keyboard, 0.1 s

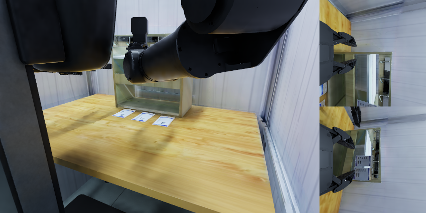R -31 49 756, 15 3 99, 99 -1 -15, 83. L -273 88 932, 42 13 90, 91 1 -42, 49. Camera 329, 0 31 95, 100 0 0

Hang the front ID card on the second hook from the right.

-
